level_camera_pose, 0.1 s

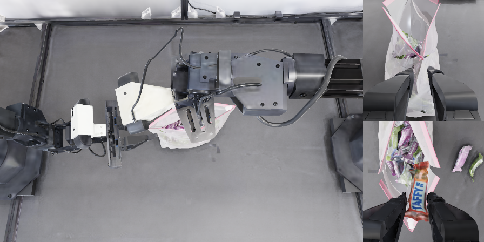R 15 495 187, -2 98 18, -23 -18 96, 19. L -77 576 160, 97 19 14, 14 1 -99, 12. Camera 680, -2 95 30, 100 2 0
R504624297498598518477482596019 L481644290597519514514501401012

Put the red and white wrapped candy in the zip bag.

R502621299497599515475484596000 L481644290597519514514501401000
